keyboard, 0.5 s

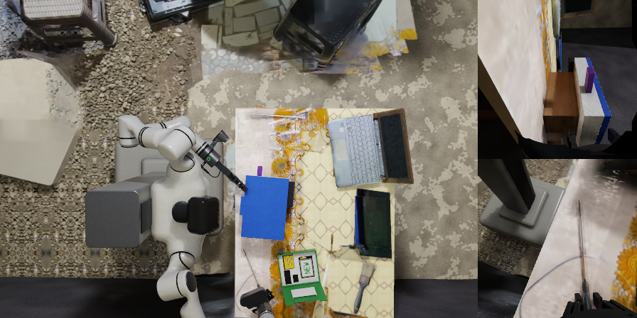R 67 1973 -566, -7 98 16, 92 0 39, 22. L 2 1918 -155, 73 1 -68, 1 -100 -1, 55. Camera 1998, -1 100 -3, 100 1 0

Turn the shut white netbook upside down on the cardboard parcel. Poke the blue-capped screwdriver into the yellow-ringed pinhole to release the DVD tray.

R> f9 w2 x10 L> d12 s11 x34
